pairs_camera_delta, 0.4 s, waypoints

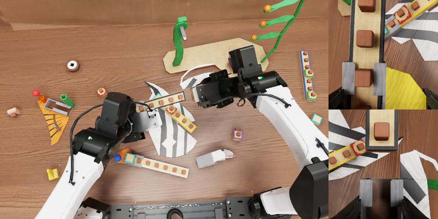R 118 -59 775, -58 1 82, -26 -95 -17, 38. L -87 19 750, 24 -24 94, 27 95 17, 74. Camera 888, 0 -34 -94

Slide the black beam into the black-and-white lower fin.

R: position x=-5 y=+3 z=-4 rotation rx=-0.4 ry=-1.6 rz=-0.8 grip=-38 | L: position x=+13 y=-3 z=+4 rotation rx=+0.2 ry=+2.2 rz=-0.1 grip=-41
